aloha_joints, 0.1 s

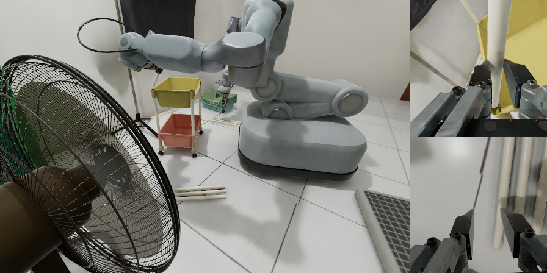R joints -157 -22 52 113 124 1 21, 178 -324 116, 4 12 -99, -16 -98 -12, 29. L joints 36 -25 -6 -92 -36 -19 70, 463 183 506, 16 -91 -37, -87 4 -50, 15. Camera 76 1033 657, 16 -85 -50, -98 -19 0
[0.634, -0.429, -0.098, -1.602, -0.626, -0.332, 1.225, 0.15, -2.741, -0.388, 0.901, 1.971, 2.166, 0.015, 0.374, 0.28]

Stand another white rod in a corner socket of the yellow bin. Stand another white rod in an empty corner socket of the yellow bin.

[0.635, -0.429, -0.098, -1.603, -0.627, -0.334, 1.223, 0.00, -2.862, -0.570, 0.967, 1.804, 2.416, -0.115, 0.376, 0.28]
